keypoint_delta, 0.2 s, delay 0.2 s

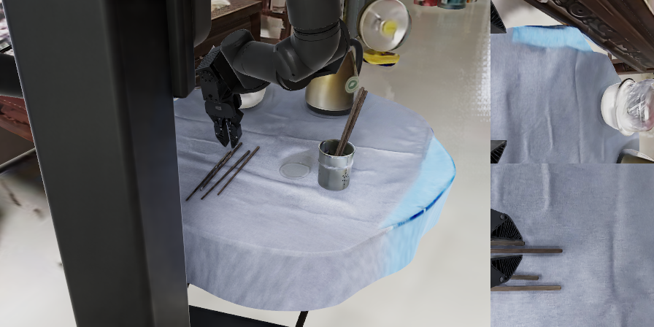R -35 687 1242, 11 96 26, 92 0 -38, 17. L -285 602 1217, 34 60 73, 90 3 -44, 108. Camera 729, 0 52 85, 100 0 0

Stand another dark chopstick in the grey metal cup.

R501504506494500499502500495
